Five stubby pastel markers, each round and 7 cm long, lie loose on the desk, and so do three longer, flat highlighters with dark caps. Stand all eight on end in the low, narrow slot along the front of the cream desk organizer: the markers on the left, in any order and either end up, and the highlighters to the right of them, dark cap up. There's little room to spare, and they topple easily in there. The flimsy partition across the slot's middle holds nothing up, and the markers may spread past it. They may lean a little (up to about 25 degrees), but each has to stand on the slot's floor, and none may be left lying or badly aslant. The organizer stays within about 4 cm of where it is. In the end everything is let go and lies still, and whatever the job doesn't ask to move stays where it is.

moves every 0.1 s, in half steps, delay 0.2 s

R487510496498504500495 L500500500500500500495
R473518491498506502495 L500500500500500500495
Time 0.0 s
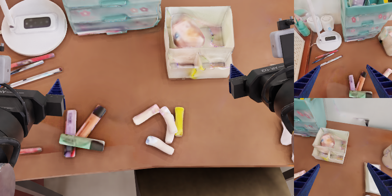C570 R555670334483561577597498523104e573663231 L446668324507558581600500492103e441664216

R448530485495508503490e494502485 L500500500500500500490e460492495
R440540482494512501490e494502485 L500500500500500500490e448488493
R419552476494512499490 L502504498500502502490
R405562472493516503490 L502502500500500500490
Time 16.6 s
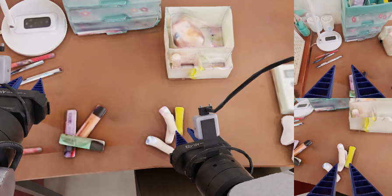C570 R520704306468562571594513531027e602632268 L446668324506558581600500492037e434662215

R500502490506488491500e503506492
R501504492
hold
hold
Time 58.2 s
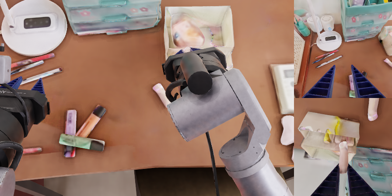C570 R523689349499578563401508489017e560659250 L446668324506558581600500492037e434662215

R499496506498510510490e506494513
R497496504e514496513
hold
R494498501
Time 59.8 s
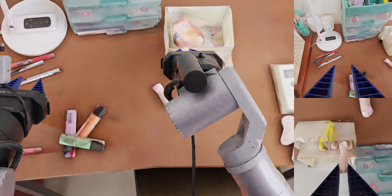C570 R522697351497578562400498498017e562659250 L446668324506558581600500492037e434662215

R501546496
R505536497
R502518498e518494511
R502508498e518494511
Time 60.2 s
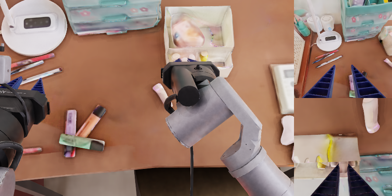C570 R523706351497578562400499497017e565659251 L446668324506558581600500492037e434662215

hold
hold
hold
hold
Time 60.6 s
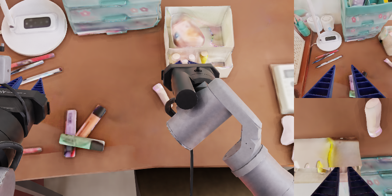C570 R523708351498578562400499498017e567658252 L446668324506558581600500492037e434662215

R498498500500500500514
R498500500500500500508
R500500500
hold
hold
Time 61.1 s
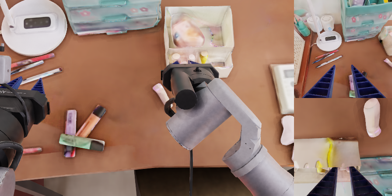C570 R523708350498578562400499498025e567658252 L446668324506558581600500492037e434662215

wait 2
R500480500
R500462500
R498454498502478486500
R496456489505456472500e556480528
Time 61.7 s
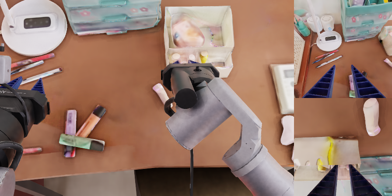C570 R523704350498578562400499497025e570657253 L446668324506558581600500492037e434662215

R493476483509438461500e571474526
R489494480510424451500
R492508476511422449500
R492508478513420447500
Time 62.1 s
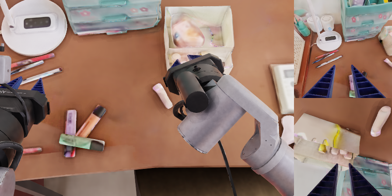C570 R521699347492577564415528455025e580653257 L446668324506558581600500492037e434662215

R492512476515420446500e546470516
R490510478517422446500e538470515
R490512474519424446500
R490510476522422445500
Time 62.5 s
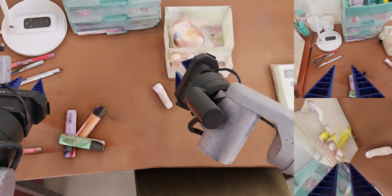C570 R520701343485574565465557426025e591646261 L446668324506558581600500492037e434662215

R490514476522422445500
R492512478524424445500e517468519
R492512476528426444500e512474514
R490512474529426446500
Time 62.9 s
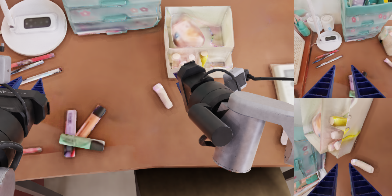C570 R517704337476571566544569442025e597637267 L446668324506558581600500492037e434662215

R492512474530426444500
R492512476532428443500
R490510476534430445500e498484514
R492512476535432447500e498488510
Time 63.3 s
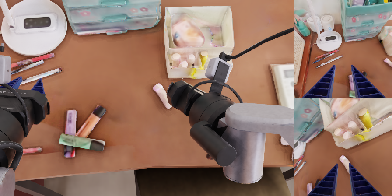C570 R516707332468567567588547496025e599631271 L446668324506558581600500492037e434662215

R495512481530446456500
R497510483524456464500
R496504489519468473500
R497504491513476482500
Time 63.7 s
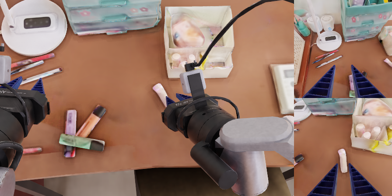C570 R514709328461564567590510543025e598628274 L446668324506558581600500492037e434662215

R499502496508488491500
R502502498
hold
hold
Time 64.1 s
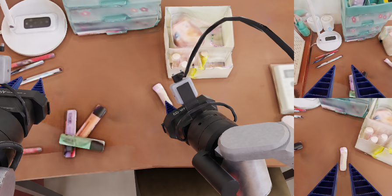C570 R514709327460563567586500552025e597627275 L446668324506558581600500492037e434662215

hold
R498516502500506500508
R495534505500514500508
R497546506498512500505
R498550510498506500500
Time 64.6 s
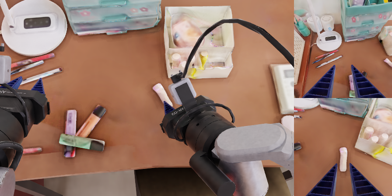C570 R513712327463563569588500548031e595630275 L446668324506558581600500492037e434662215

R500544510
R501538506
R504520503
R504508499
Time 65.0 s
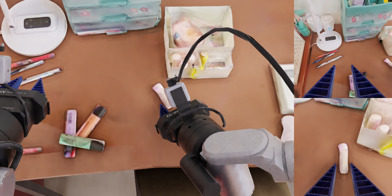C570 R512721329464563569589500546032e591635273 L446668324506558581600500492037e434662215

Re503508492
hold
hold
hold
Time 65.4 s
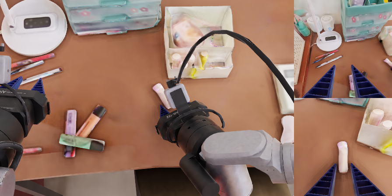C570 R513722329464563569589500546032e590636273 L446668324506558581600500492037e434662215

hold
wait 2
R500500500500500500492
R500500500500500500492
R500500500500500500484
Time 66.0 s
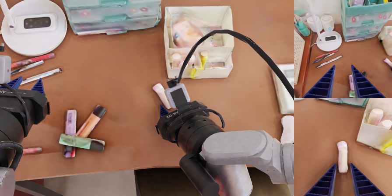C570 R513722329464563569589500546029e590636272 L446668324506558581600500492037e434662215

R500500500500500500484
R500500500500500500487
R500500500500500500489
R500500500500500500493
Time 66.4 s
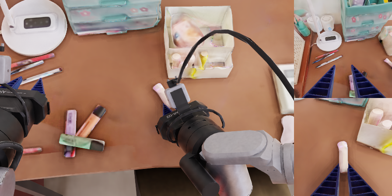C570 R513722329464563569589500546017e590636272 L446668324506558581600500492037e434662215

R500500500500500500493
R500484500500500500493
R500466500
R501436504499506506490 Le474492498
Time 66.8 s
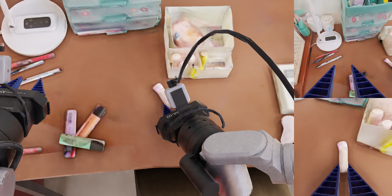C570 R513721329465563569589500546017e591635273 L446668324506558581600500492037e433662215

R501418506496510511490 Le468490499
R504416513482532531490 L503512494491492492500
R511420518471554552490 L504522489485484483500
R516436523468562557490e533506471 L504532487476472476500
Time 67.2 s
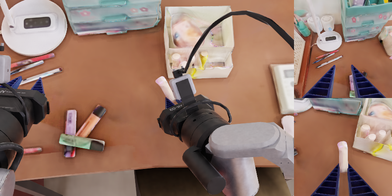C570 R514707330466564569593514533017e596631273 L446669323506560580600497495037e432661217

R519456519468562555490e524522466 L503542482469460468500e503496541
R519468519468566557490 L508552477463446465500e505494552
R521474522470566560490 L507566469455438466500
R519478519472568558490 L514568468453432466500
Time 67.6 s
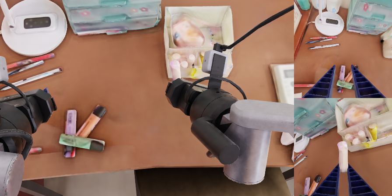C570 R517697334470567568585551488017e601632269 L447677319501573568595479521037e436662223

R519482518470568558490 L505570468452424472500e420456565
R517486519471568560490 L505570468457424480500e349424574
R523488522472570558490e478556454 L491584456447412489500e356404585
R523492518472570556490e466560452 L486588451448410497500e409416584
